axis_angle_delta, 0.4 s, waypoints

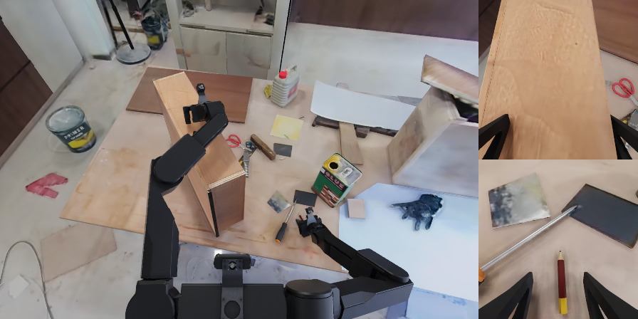R 429 -324 19, 72 27 -64, 35 -94 -1, 53. L 705 153 450, 54 46 -71, 42 -87 -24, 99. Camera -88 -12 1278, 57 -1 -82, 0 -100 1

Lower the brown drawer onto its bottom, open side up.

right position: 1.0 2.0 8.0; rotation: 0.15 -0.17 0.97 9.6; gripper: 6.5
left position: 0.1 0.0 0.0; rotation: 0.22 -0.79 0.57 0.3; gripper: 9.8
